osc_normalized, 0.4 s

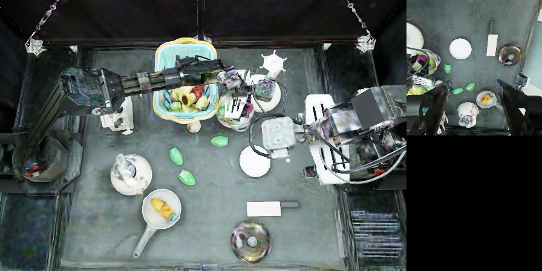R -62 -201 353, 0 9 -100, -100 -4 0, 61. L 147 -140 91, -13 -49 -86, 97 -26 0, 35. Camera -205 2 910, 31 -1 -95, -1 -100 1

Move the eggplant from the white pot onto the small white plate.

[0.000, 0.000, 0.000, 0.000, 0.000, 0.000, -1.00, -0.016, -0.006, -0.005, 0.004, -0.003, -0.008, 0.98]
